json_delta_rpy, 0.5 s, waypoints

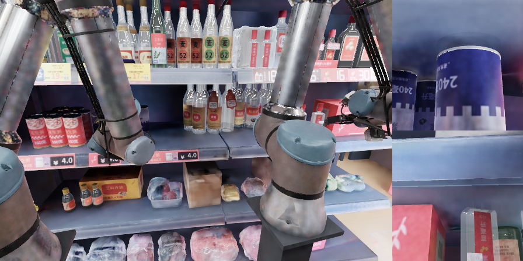R 280 -726 -207, 89 -17 -42, 19 98 0, 87. L 559 174 -202, 91 27 -32, -29 96 0, 60. Camera -330 35 30, 91 -24 -33, -25 -97 0

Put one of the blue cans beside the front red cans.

{"right": {"rotation": {"roll": -0.1, "pitch": 0.0, "yaw": 0.0}}, "left": {"position": {"x": -26.9, "y": 52.0, "z": 1.9}, "rotation": {"roll": 0.5, "pitch": -1.1, "yaw": 18.4}, "grip": 0.22}}
